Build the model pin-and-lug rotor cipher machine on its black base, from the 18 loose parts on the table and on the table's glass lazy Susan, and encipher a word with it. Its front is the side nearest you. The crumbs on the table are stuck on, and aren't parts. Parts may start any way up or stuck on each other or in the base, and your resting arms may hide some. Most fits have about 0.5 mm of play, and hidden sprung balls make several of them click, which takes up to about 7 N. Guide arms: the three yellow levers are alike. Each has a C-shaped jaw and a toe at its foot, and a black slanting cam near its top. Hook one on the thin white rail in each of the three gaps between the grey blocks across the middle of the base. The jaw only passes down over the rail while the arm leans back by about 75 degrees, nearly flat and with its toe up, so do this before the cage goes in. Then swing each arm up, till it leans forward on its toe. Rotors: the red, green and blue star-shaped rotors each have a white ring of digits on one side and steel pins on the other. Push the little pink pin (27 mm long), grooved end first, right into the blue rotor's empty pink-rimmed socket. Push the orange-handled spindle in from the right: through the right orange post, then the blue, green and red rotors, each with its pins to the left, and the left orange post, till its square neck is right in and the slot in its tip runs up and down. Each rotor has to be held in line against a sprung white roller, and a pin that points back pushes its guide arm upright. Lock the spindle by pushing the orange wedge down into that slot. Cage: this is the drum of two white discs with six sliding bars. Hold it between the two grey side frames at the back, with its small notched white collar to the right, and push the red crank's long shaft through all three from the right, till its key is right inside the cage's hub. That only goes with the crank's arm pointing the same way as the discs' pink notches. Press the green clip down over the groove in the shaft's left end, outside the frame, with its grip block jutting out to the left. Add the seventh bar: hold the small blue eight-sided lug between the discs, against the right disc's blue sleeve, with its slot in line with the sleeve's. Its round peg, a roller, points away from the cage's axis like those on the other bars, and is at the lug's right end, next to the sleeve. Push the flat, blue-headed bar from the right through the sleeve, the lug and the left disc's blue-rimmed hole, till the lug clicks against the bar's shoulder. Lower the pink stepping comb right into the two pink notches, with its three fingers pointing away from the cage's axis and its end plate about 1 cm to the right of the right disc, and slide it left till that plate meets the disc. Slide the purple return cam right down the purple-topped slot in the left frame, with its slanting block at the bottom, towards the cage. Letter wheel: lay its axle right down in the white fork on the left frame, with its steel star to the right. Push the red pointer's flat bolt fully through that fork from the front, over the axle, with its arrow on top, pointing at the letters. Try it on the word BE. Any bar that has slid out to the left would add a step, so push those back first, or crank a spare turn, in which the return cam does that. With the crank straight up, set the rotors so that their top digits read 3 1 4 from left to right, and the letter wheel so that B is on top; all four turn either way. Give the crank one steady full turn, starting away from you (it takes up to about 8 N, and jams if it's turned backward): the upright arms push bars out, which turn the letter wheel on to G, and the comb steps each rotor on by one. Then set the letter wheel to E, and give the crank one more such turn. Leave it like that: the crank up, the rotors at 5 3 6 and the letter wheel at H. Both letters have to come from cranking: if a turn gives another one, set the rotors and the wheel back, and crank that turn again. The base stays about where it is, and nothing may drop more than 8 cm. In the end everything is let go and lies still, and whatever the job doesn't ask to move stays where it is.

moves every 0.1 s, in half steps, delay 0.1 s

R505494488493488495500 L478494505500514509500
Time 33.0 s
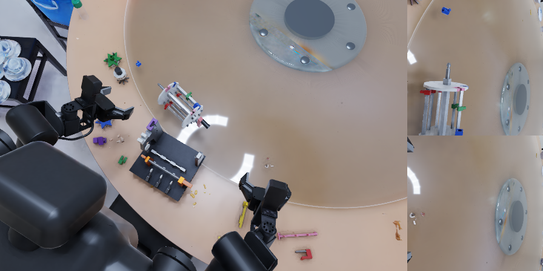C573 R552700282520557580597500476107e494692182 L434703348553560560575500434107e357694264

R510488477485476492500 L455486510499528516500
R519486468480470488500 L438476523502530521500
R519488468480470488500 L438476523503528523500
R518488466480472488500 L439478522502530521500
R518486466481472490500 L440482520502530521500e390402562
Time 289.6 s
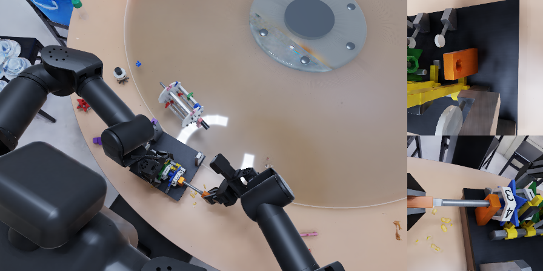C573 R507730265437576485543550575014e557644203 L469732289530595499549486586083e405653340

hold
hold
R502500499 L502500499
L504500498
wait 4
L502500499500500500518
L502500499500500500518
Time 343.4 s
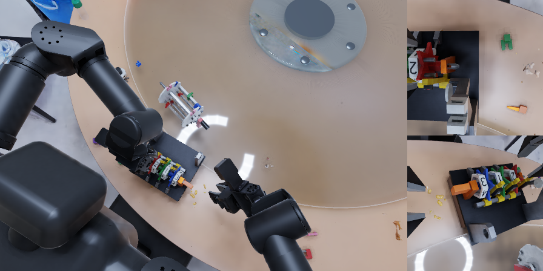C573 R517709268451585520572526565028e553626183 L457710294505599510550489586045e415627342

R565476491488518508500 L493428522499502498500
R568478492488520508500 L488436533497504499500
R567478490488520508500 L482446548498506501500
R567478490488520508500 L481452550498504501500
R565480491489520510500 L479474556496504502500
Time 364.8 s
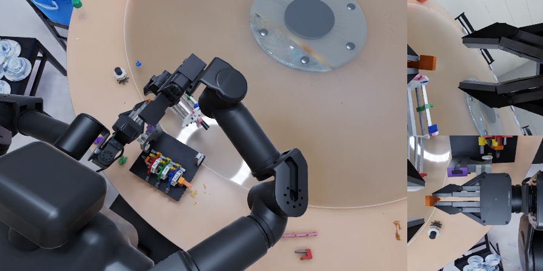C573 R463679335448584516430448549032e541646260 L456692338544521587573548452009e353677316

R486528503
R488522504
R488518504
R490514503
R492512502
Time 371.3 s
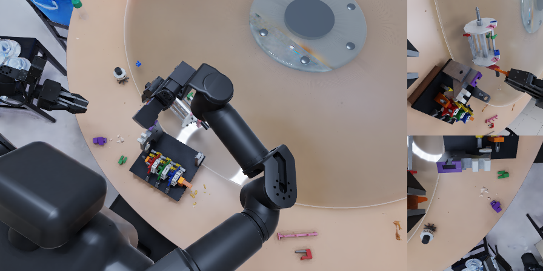C573 R458686336448584515430448550017e538649262 L403695335580559488506472404020e345587320

L479508504485514501500
L481508507487512500500
L487506505489510501500
L488506504491510500500
L490508503489510501500
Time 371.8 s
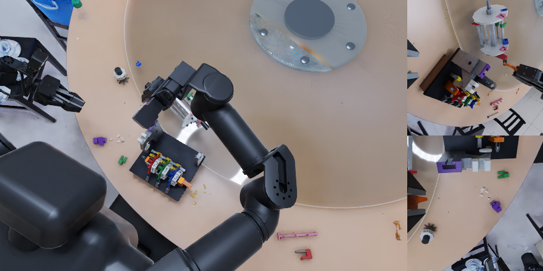C573 R458686336448584515430448550017e538649262 L399696336578556472496461408020e345590323

L489510501487510500500
L491508500488512499500
L494508501493508499500
L497504504
hold
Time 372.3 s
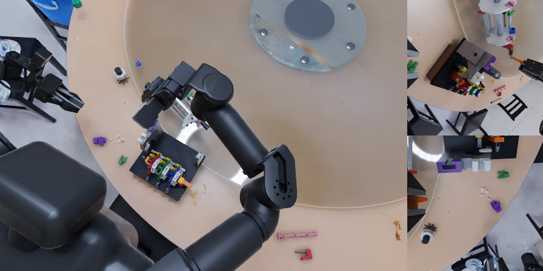C573 R458686336448584515430448550017e538648263 L398698336576553462489453412020e345594325

hold
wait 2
R495466482496500488490
R490432463495498478490
R479440443498494474490
R477472433497494472490
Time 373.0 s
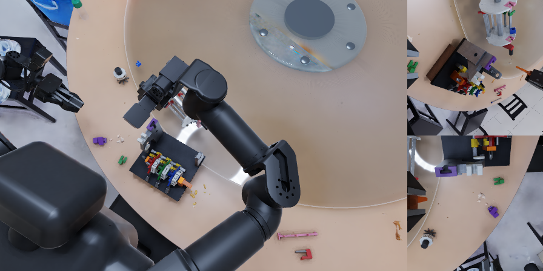C573 R457677330459590512425459551017e539644264 L397698336576553462489453412020e345594325

R481494442495496478490
R481514447496496479490
R484532443495496478490
R479536439494494480490
R483544446495496482490
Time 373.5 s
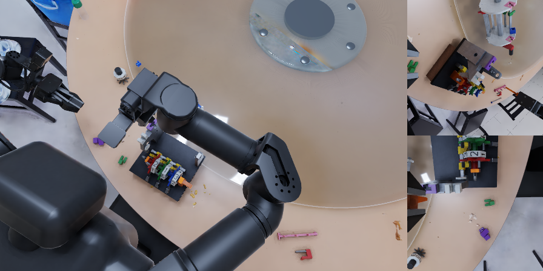C573 R453681315476597507417476551017e538641266 L397698336576553462489453412020e345594325

R485552449495496482490
R486554451493496483490e489488514
R488558455494496485490e488486515
R491562462496496484490
R491562464496496484490
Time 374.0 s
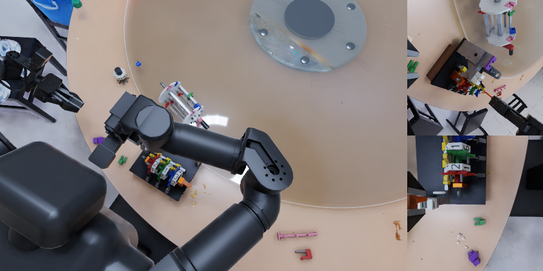C573 R450694305490599504414490550017e535640269 L397698336576553462489453412020e345594325

R491562469495498487490
R493560474494498489490
R496554479495498491490e482500514
R497544486498498492490e485496515
R500526491499498494490
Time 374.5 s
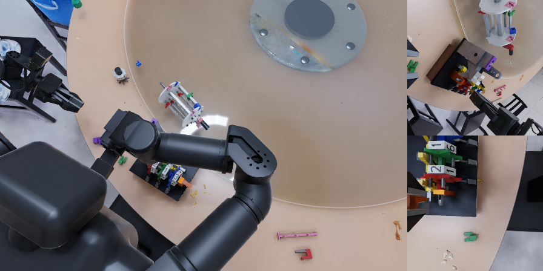C573 R449708300500600501413499549017e531643272 L397698336576553462489453412020e345594325

R499522494
R499522498
R500524496
R498520496
R498516496
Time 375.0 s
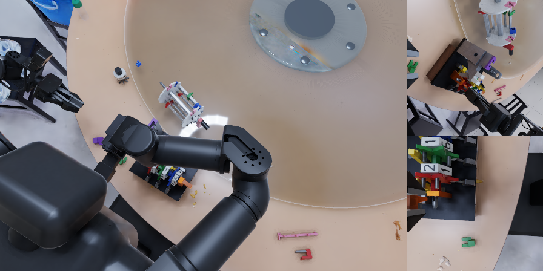C573 R449713299500600501413500549017e529644273 L397698336576553462489453412020e345594325

R499512498
R499512498
R499514498
R498514496
R498510496
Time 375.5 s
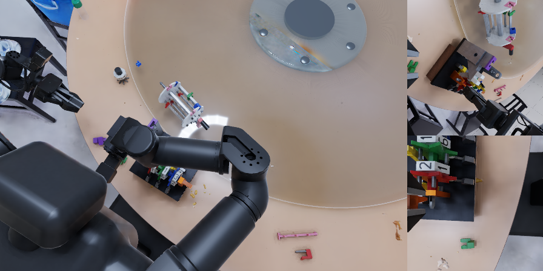C573 R449715299500600501413500549017e529645273 L397698336576553462489453412020e345594325

R498504496
hold
hold
R501506497
R501510497503500501490
R501510497
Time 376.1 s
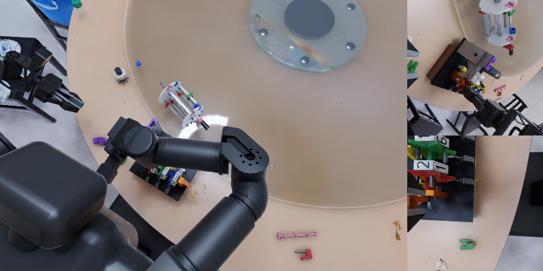C573 R449716299500600502413499549017e529646272 L397698336576553462489453412020e345594325

R502506495
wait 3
R500504500
R500506500
R503508501
R500510500
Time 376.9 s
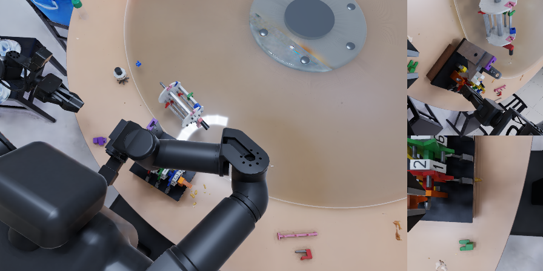C573 R449718299500600502413499549017e529646272 L397698336576553462489453412020e345594325

R500510500
R500510500
R500506500
Re500512496
Re500510496
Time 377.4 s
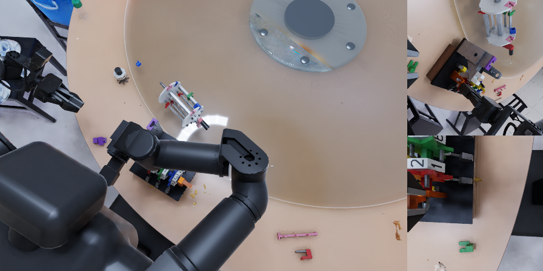C573 R449719299500600502413499549017e529647272 L397698336576553462489453412020e345594325

hold
hold
hold
R500508500
R500516500
R499518498501500497490
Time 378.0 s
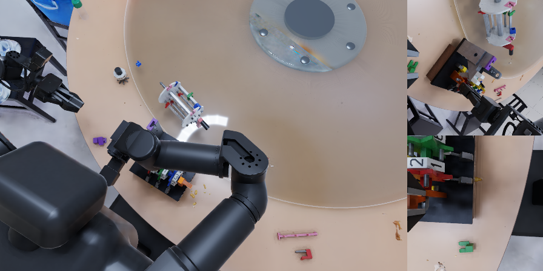C573 R449721299500600502413499549017e529649271 L397698336576553462489453412020e345594325

R499514498
R501512497
R502510499e501516493
R500508500e500518491
R500508500
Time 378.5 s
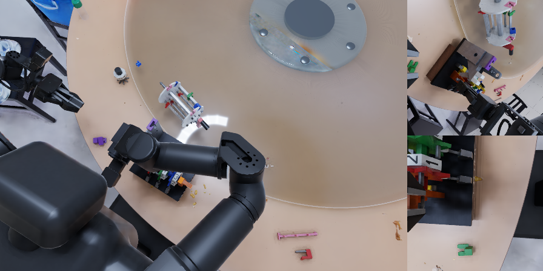C573 R449724299501600502413500549017e529651271 L397698336576553462489453412020e345594325

R500506500
R502504499
R501504497
R501506497
R503506496
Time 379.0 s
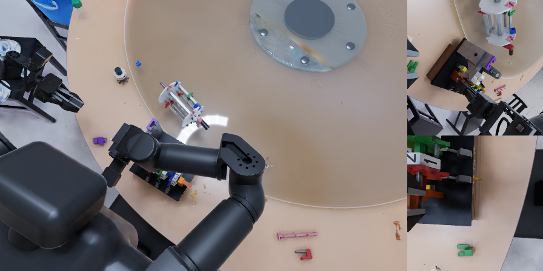C573 R449724299501600502413499549017e529652270 L397698336576553462489453412020e345594325

R502506495
R502506495
R503506496
R503506496
R503506496e501510493
R503506496e502510495
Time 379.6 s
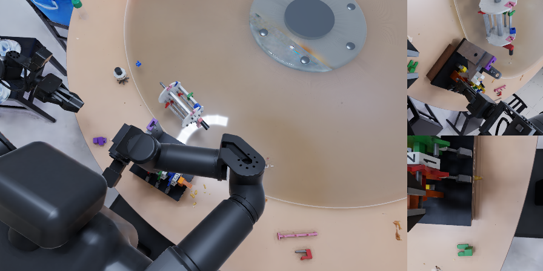C573 R449724299500600503413499549017e529652270 L397698336576553462489453412020e345594325

R503506496
R503504496
R503504496
R503504496
R503504496
R503504496
R503504496
R503504496
R503504496497500499514
R501504497499500498509
R501502497499500498507
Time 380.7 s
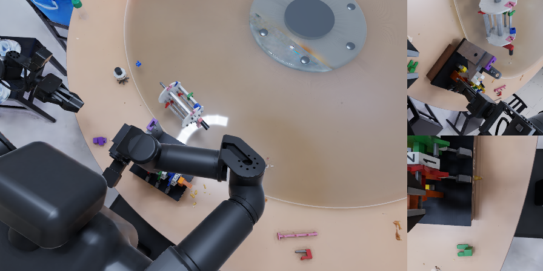C573 R449725298501600502413500549025e529653270 L397698336576553462489453412020e345594325

hold
hold
hold
R498482501 L517476511509512504524
R500466500 L534454523517522507524
R499462503 L556454530523526506517
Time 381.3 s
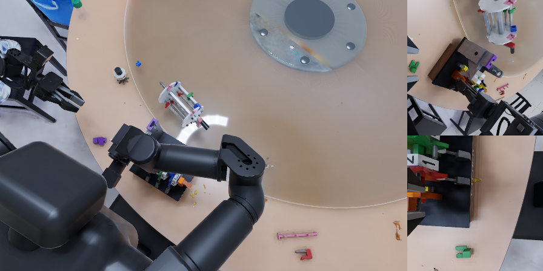C573 R449722298501600502413500549025e529652270 L400694338571558460484458411040e348591325

R502468504 L564472528521524505505
R501474502 L558480522515520503500
R513468500500504504524 L560490521515518503500
R527460495499508507524 L565498521516518505500
R534456496499510507518 L572500521515518503500
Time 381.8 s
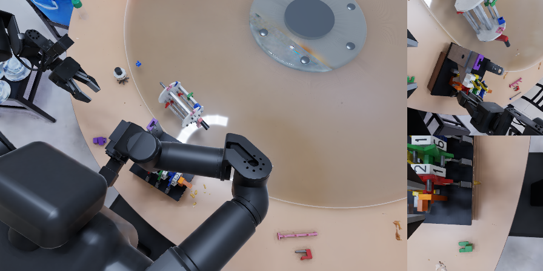C573 R452714297499600501414498551045e532649268 L415689344561567458470470409044e357585327

R519474497500506504505e523474488 L545500513510512502500e520502512
R526478498499510507500e531476477 L544506511508510503500
R541474497497516513500 L558512517511512503500
R551468498497522515500 L573512519513516504500
R529480499498512510500 L544508511508510503500
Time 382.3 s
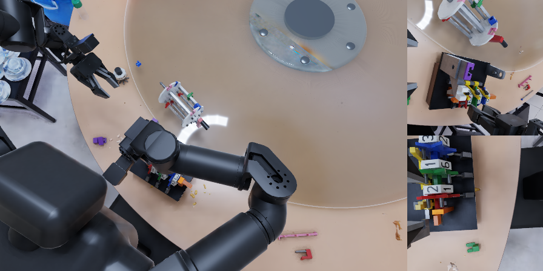C573 R460706296490599499421493561049e542645259 L430691348554573458460478411044e367585331

R529484499498512510500 L544510511508510503500e528510515
R541480497496516513500 L557518515511512503500
R554474499497522515500 L574520516513516503500
R532484501500514509500 L543514509507510501500
R532486501498512510500 L543518509508510503500
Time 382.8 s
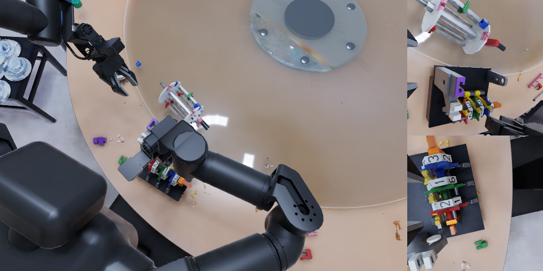C573 R469702295481598499430487571049e551643246 L442695351549577459452484414044e378588336

R543482500497516515500 L555526514511512503500
R559480505498522514500 L570528513513516503500
R537488506500514509500 L540520508508510503500
R537490506498512510500 L539522507508510503500
R546488506496516513500 L551532512511512503500e542528512
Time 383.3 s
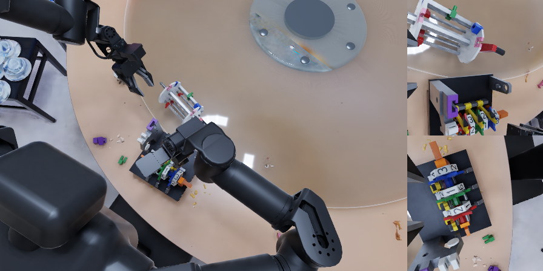C573 R480698295468595499442482580049e556641233 L455701355542582461443490418044e391593339

R561486509496522513500 L565538512513516504500e554536513
R537492506498514510500 L541524506507510501500
R538494508498514510500 L539528505507510501500
R544492507497516513500 L546540510511514503500
R560490512496522513500 L559548505513518504500
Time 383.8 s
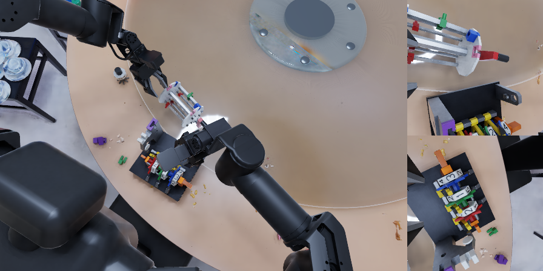C573 R491695296458591501457479588049e558640223 L468710357535587465434496425044e400601341

R538494508497514508500 L536532504508510503500
R539498509498514510500e500506473 L528538501508508503500e514538509
R543496509498516514500e500508469 L534552505510508502500e517552511
R558498513497522515500 L549560499507510501500
R536498508497514508500 L529538499505508502500
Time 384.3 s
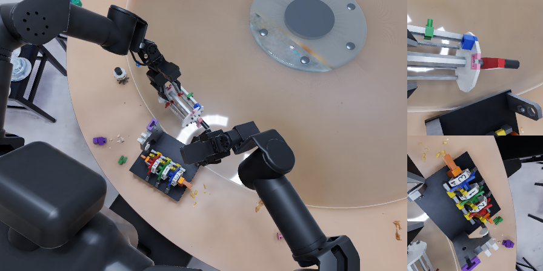C573 R501694298449586505471477593049e559639215 L476721358531590468428500430044e407609342

R544500511497518511500 L510514497
R558500517494524519500 Le483510507
R552504514496520513500 Le480512508
R547506516496520513500 L504498495
R554504522495526521500
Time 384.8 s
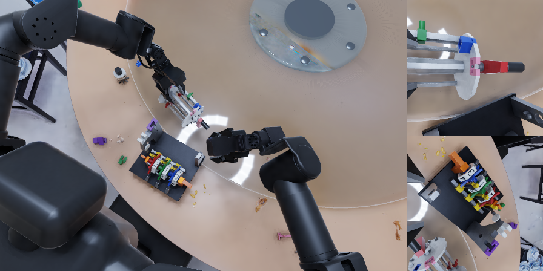C573 R512693302438578511490479597049e558640212 L477722357530590469428500431044e408613343

R568512528494532523500
R564516528493532522500
R553520529493532522500 Le483510507
R545520531494530523500 Le483512507
R534526532494530523500
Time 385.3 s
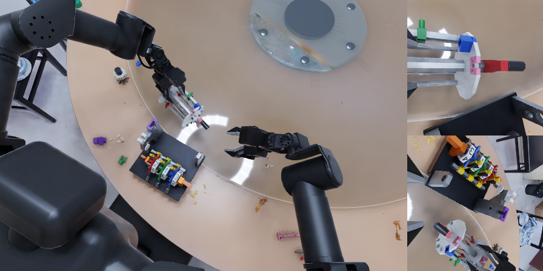C573 R525696308429566524518485597049e558642212 L477722358530590469428500431044e407614343

R528528533494530523500
R517534534491530522500
R512534532492528520500
R503524519496516513500e491528505
R500520513497510508500e493524504
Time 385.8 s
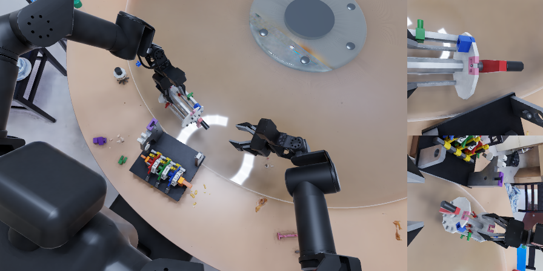C573 R529703316425554538542495590049e556648215 L477722358530590469428500431044e406614344

R494518514499508507500 Le487510505
R494518514498508505500 Le487510505
R495516512497506504500
R497514511497506504500
R497512508
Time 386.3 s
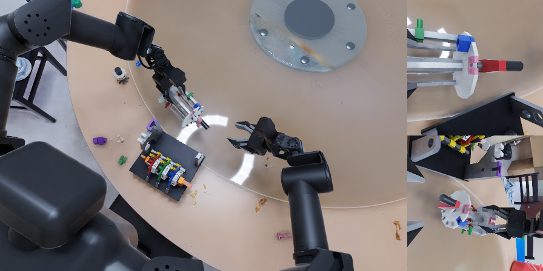C573 R527706319425551541547498588049e555651216 L477722357530590469428500431044e405615344

R497512506499504503500
R497512506
R497512506499504503500
R498508505
R501506502
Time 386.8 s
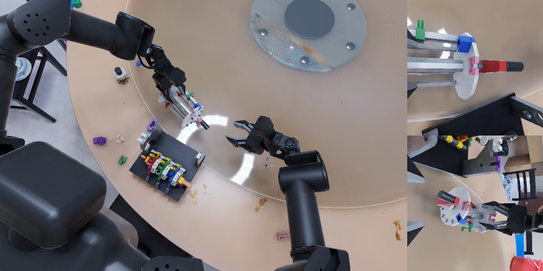C573 R526708321425550543549499587049e555653217 L477722358530590469428500431044e405615344

hold
hold
hold
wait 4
L506518495500500500481
L511534490500500500481
